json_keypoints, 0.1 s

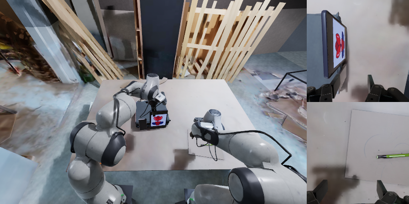R 402 -324 180, 0 0 -100, 2 -100 0, 88. L 541 48 316, -10 -4 -99, -98 -19 11, 53. Camera -58 35 1109, 67 2 -74, 5 -100 2
{"right": {"points": [402.7, -323.7, 300.1, 401.6, -269.9, 180.1, 403.4, -377.6, 180.1]}, "left": {"points": [552.5, 52.8, 435.5, 504.8, 41.3, 320.1, 576.4, 54.9, 312.4]}}

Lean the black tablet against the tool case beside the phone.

{"right": {"points": [402.9, -323.7, 300.0, 401.7, -270.0, 179.9, 403.5, -377.7, 180.1]}, "left": {"points": [538.4, 62.5, 436.7, 492.8, 54.3, 320.1, 564.3, 67.4, 314.0]}}
